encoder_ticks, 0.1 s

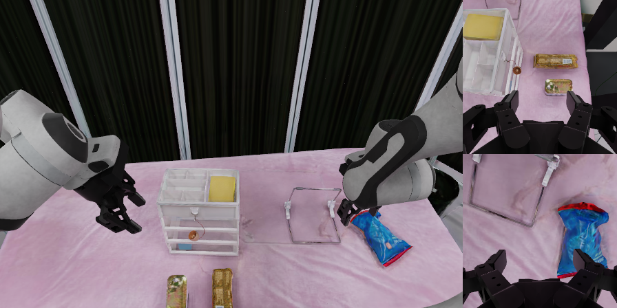R joints -23 32 10 -133 -21 165 -57, 494 -329 136, 1 0 -100, 31 -95 0, 85. L joints -7 -12 17 -154 -33 133 78, 387 232 339, 1 -46 -89, -100 -1 0, 62. Camera -80 48 940, 73 -3 -68, -5 -100 -1
1792,2416,2166,530,1814,3923,1400,85,1963,1908,2241,295,1677,3564,2932,62

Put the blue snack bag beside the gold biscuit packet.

1758,2457,2166,584,1810,3908,1348,85,1963,1908,2241,295,1677,3564,2932,62
